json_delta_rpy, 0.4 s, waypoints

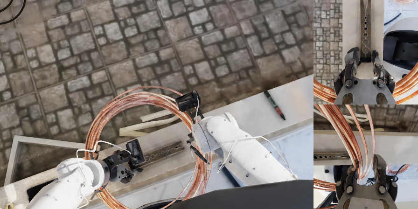R 375 -125 65, 21 -1 -98, 25 -96 6, 40. L 310 93 21, 16 -65 -74, -97 -23 0, 34. Camera 190 45 1203, 25 -4 -97, -14 -99 0

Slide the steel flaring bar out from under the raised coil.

{"right": {"position": {"x": 0.0, "y": -0.1, "z": -0.1}, "rotation": {"roll": -0.1, "pitch": 0.1, "yaw": 0.0}, "grip": 0.00}, "left": {"position": {"x": -2.2, "y": 5.8, "z": -3.6}, "grip": 0.15}}
